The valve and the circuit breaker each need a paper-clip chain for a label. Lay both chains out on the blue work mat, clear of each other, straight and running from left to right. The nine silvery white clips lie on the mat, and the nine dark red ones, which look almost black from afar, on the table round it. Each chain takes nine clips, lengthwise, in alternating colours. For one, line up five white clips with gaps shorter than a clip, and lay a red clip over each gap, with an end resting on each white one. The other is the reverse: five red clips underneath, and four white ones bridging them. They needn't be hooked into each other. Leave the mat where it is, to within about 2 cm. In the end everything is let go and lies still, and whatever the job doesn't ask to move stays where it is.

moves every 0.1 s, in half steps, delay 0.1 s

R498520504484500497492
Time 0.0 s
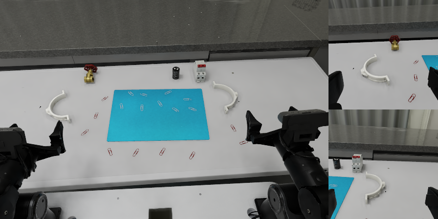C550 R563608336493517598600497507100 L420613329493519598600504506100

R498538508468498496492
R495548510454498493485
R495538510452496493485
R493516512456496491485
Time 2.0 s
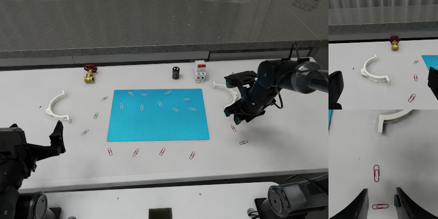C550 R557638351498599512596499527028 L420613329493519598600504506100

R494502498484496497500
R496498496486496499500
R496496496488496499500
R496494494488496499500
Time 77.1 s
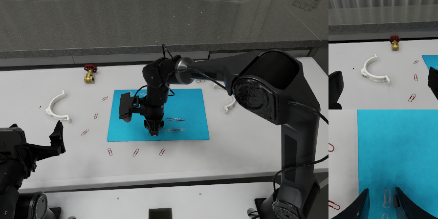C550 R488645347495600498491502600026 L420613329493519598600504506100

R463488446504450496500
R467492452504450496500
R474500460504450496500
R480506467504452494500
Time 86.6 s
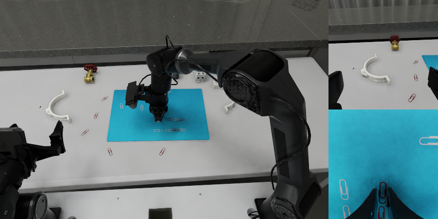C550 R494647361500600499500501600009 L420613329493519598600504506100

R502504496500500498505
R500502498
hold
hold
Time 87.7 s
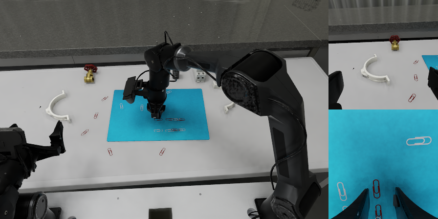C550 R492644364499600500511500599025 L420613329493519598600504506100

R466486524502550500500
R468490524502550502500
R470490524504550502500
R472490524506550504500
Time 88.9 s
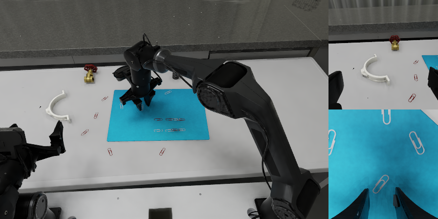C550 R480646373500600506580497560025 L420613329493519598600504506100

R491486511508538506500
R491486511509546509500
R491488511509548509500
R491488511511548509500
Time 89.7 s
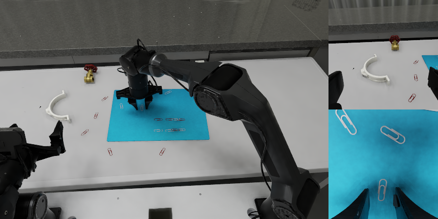C550 R479648374500600510600499509025 L420613329493519598600504506100

R497484510510516505500
R495478512510504503500
R495478512508500502500
R495478512508498502500
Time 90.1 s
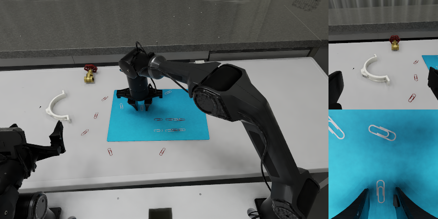C550 R479649374500599511600500498025 L420613329493519598600504506100

R495478512508498502500
R495478510508498502500
R496480508506498502500
R496484506
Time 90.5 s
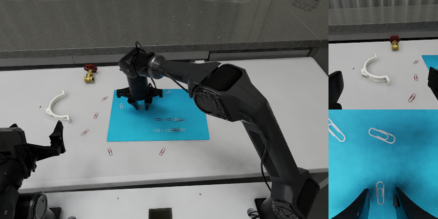C550 R479648375501599512600500499025 L420613329493519598600504506100

R498490504
R498494502
R498496502
hold
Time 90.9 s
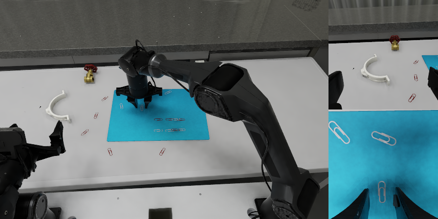C550 R479647375500599514600500499025 L420613329493519598600504506100

hold
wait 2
R502514498
R500526496500498500500
R500532496
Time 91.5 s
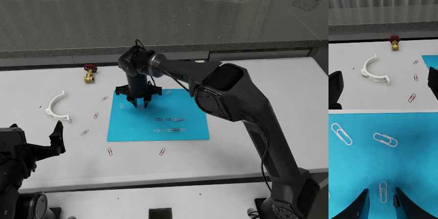C550 R478647376499599514600501499025 L420613329493519598600504506100

R502536496
R502526498
R502520496
R504520496
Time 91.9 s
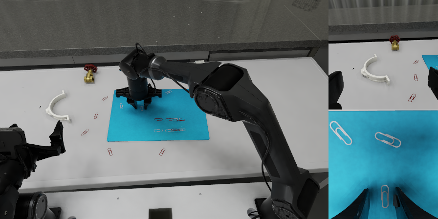C550 R478649376498599515600502500025 L420613329493519598600504506100

R504520496
R504518496498500498492
R504518496498500498492
R502518496498500498486
R500516496498500500488
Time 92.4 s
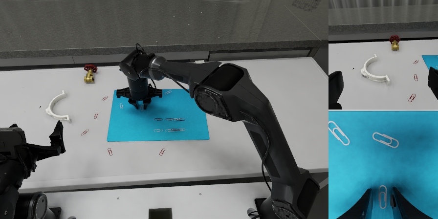C550 R479649376499599515600501500016 L420613329493519598600504506100

R496514496498500502491
R492514496498500502493
R492514496498500502495
R492514498498500502495
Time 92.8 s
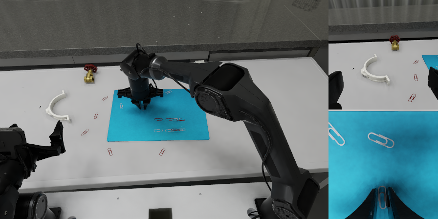C550 R479649376500599515600500500009 L420613329493519598600504506100

R492486498
R492458496
R509456487498482500492
R532456474496466498492
R550460469496454494492
R552462473498452496492
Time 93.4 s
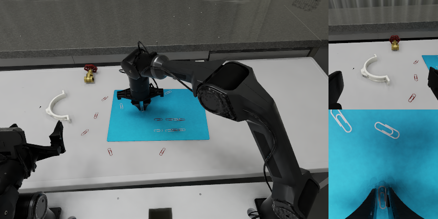C550 R480647372498599513599500511009 L420613329493519598600504506100

R551466479500450498492
R549472481500450498492
R543478483500450498492
R541482482498450498492
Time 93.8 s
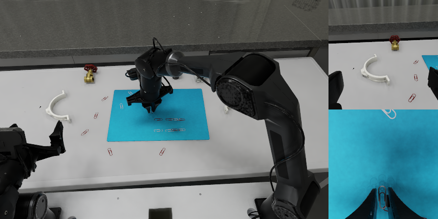C550 R487645368496599510592500538009 L420613329493519598600504506100

R537486482498450500492
R535488484498450500492
R531490486500450500492
R527492486500450500492
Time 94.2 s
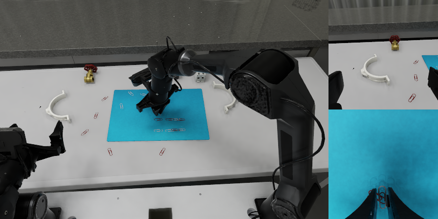C550 R493645365493599508578500563009 L420613329493519598600504506100

R523494487498450502492
R519494489498452502492
R514492493498466502492
R512494493498466502492
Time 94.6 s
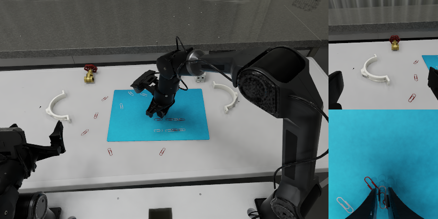C550 R496646363491599506558500582009 L420613329493519598600504506100

R511494491498462502492
R511496491498454504492
R508498493498452504492
R506496494498450504492
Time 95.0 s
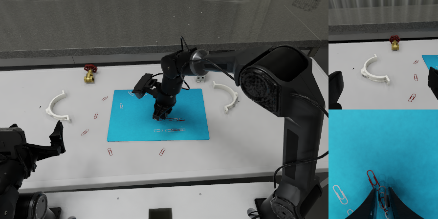C550 R497646362489599504538501593009 L420613329493519598600504506100

R504496494498450504492
R502496492498450504492
R502498492498452504492
R502498492494468502492
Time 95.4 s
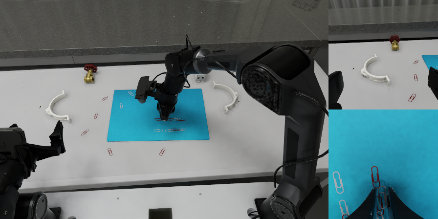C550 R498646362486599503510499600009 L420613329493519598600504506100

R503498490492484502492
R503496490490494501492
R501494490490498501492
R503496490490500501492
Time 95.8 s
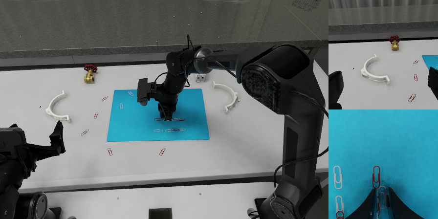C550 R498647363485599502499497600009 L420613329493519598600504506100

R501496490490502501492
R503496490492502500492
R500498494
hold
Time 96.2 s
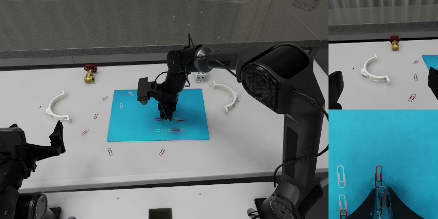C550 R498646362484599499499500600009 L420613329493519598600504506100

hold
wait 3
R498506498
R496510498
R494516498
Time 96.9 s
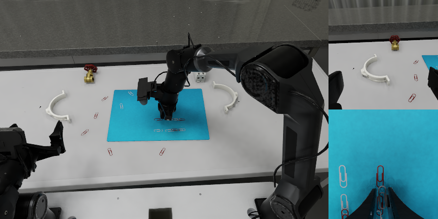C550 R498646362485599498499502600009 L420613329493519598600504506100

R494514498
R496510498
R496504498
R496504498
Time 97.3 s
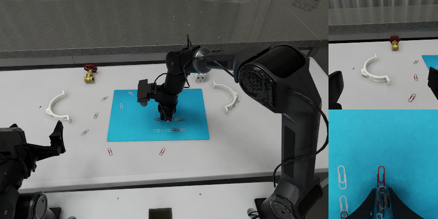C550 R498648361485599497499503600009 L420613329493519598600504506100

R496504498
R496504498
R496502498
hold
hold
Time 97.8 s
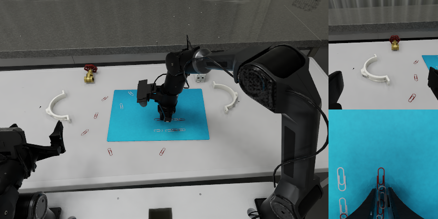C550 R497648361485599498499502600009 L420613329493519598600504506100

hold
hold
R500500500500500500514
R500500500500498500508
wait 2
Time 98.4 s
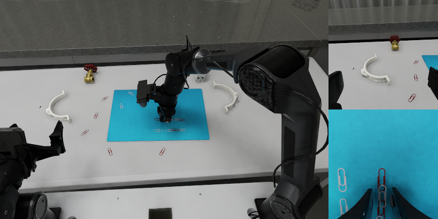C550 R497648361485599498499502600018 L420613329493519598600504506100

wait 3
R502484500
R502468500
R486458525502506502510
R471452550502516502510
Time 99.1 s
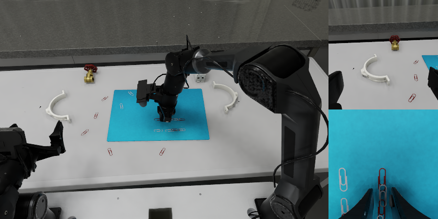C550 R497647361485599498499502600019 L420613329493519598600504506100

R462452568504522502505
R475472553500518500500
R477484555500518498500
R470488562500520498500
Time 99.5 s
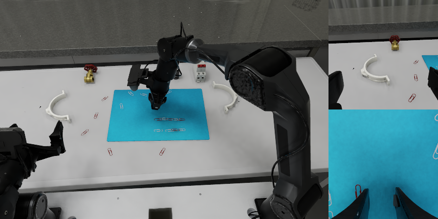C550 R490641370482598501508501600026 L420613329493519598600504506100

R466486572502524500500
R479484553502518500500
R483486547504518502500
R485486547504520502500
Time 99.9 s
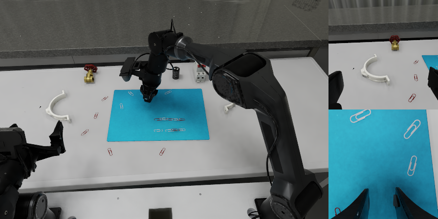C550 R484642379483598501518502598026 L420613329493519598600504506100

R483486549506522502500
R489484543506518502500
R494486536506518502500
R494484532506518502500
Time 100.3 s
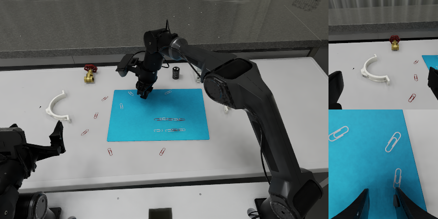C550 R481644385482598503528502596026 L420613329493519598600504506100

R496484530506518502500
R496482528506518502500
R496480526506516502500
R497482522506510502500
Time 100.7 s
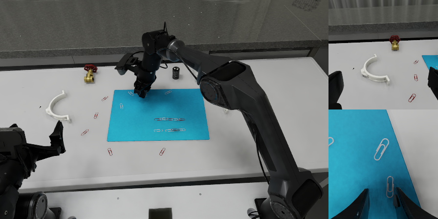C550 R479646388482598504536502593026 L420613329493519598600504506100

R499484520508506502500
R501480516508502502500
R501476516508502502500
R501474516508502502500
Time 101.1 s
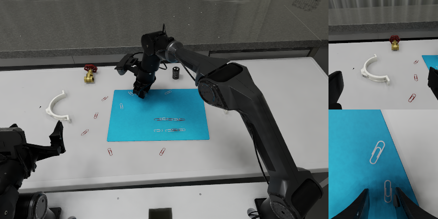C550 R479647389482598504538503592026 L420613329493519598600504506100

R499474516508502502500
R499472516510502503500
R501470516510502503500
R501472514508502502500
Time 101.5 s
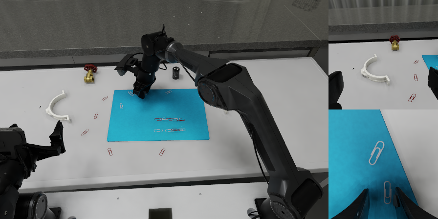C550 R479648389483598504538503592026 L420613329493519598600504506100

R499474512506502502500
R497478510506502502500
R502486506
R502494502
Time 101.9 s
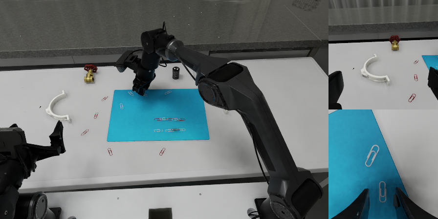C550 R479645391482598508539500592026 L420613329493519598600504506100

hold
hold
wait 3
R504518498
R506534496498498500500
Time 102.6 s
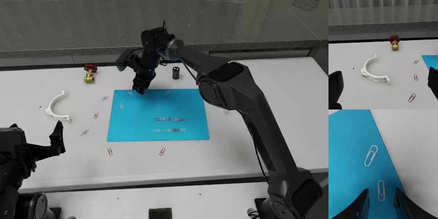C550 R479644391482598508539500592026 L420613329493519598600504506100

R504536496
R502530498
R498526498
R496530496
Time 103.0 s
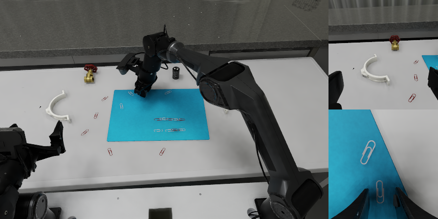C550 R480648391482598508540500592026 L420613329493519598600504506100

R496526496
R498520496
R498520494
R498520494
R498520496498498500492
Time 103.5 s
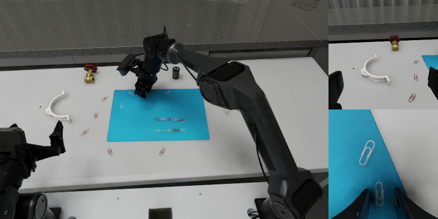C550 R480649391482598509540499592026 L420613329493519598600504506100

R498520494496498500492
R498518496498498500486
R500518500498500498488
R500518498498500498491
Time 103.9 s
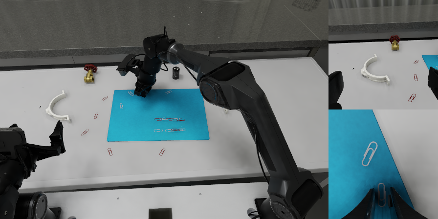C550 R479649391481598508539500592011 L420613329493519598600504506100

R502516496498500498493
R502516496498500498495
R502514496498500498495
R502486496
R502460496
R504460466498492498492
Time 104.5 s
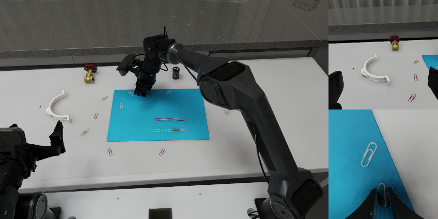C550 R479649391481598508539500592009 L420613329493519598600504506100

R508460436498486498492
R507458418500480500492
R496458434504482502492
R490460433504480504492
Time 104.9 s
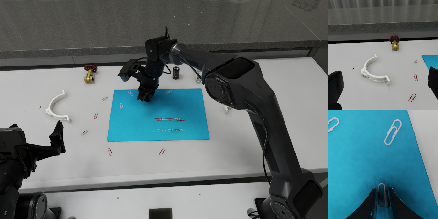C550 R482648382484599504533502594009 L420613329493519598600504506100

R493466425502480504492
R497470414502478504492
R494472432502482506492
R494478432502480506492
